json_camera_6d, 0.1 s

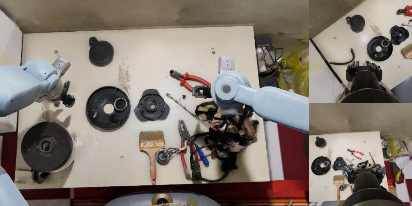R 188 -32 1225, 1 0 100, 100 2 -1, 103. L -295 -3 1319, 5 22 97, 84 52 -16, 31. Camera 1343, 0 -27 -96
{"right": {"position": [0.188, -0.032, 1.225], "rotation": [0.023, -1.000, 0.003, 1.000, 0.023, -0.006], "gripper": 0.103}, "left": {"position": [-0.295, -0.003, 1.319], "rotation": [0.546, -0.823, 0.158, 0.836, 0.525, -0.158], "gripper": 0.031}}

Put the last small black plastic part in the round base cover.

{"right": {"position": [0.188, -0.032, 1.225], "rotation": [0.023, -1.000, 0.003, 1.000, 0.023, -0.006], "gripper": 0.104}, "left": {"position": [-0.313, -0.002, 1.319], "rotation": [0.417, -0.896, 0.151, 0.908, 0.403, -0.115], "gripper": 0.034}}
